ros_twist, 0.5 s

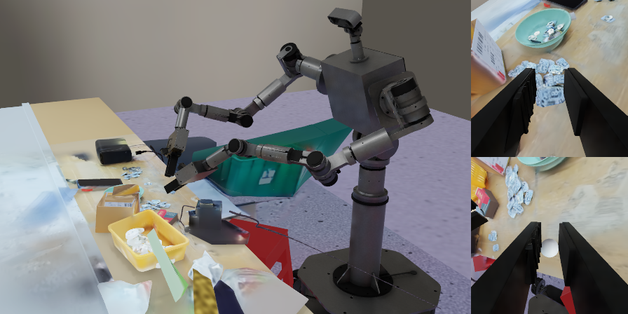R 624 -211 67, 37 51 -77, 9 -85 -52, 18. L 655 -44 78, 63 -48 -61, -71 -67 -22, 28. Camera 1035 1682 831, -32 -88 -34, -94 34 0

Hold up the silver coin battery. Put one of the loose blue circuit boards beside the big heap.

right_twist: {linear: {x: 0.013, y: -0.020, z: -0.048}, angular: {x: -0.82, y: -0.65, z: 0.59}}
right_gripper: {position: 0.004}
left_twist: {linear: {x: 0.051, y: 0.048, z: -0.086}, angular: {x: -0.18, y: 0.38, z: 0.41}}
left_gripper: {position: 0.017}
